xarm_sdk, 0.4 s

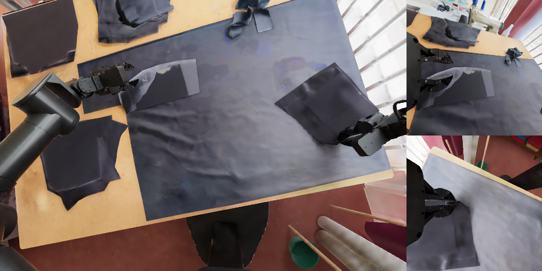R 380 -412 41, -12 17 -98, 82 57 0, 9. L 611 352 113, 51 -27 -82, -86 -24 -45, 36. Camera 303 3 815, 11 11 -99, 2 -99 -11
right.set_servo_cartesian([380.5, -411.6, 40.8, -179.8, -12.0, 125.0])
right.set_gripper_position(74)
left.set_servo_cartesian([610.8, 352.1, 113.2, -151.0, -20.9, -85.5])
left.set_gripper_position(291)

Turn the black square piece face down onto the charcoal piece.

right.set_servo_cartesian([382.9, -401.4, 39.7, -180.3, -12.2, 124.5])
right.set_gripper_position(0)
left.set_servo_cartesian([610.8, 352.0, 113.4, -151.0, -20.9, -85.5])
left.set_gripper_position(294)
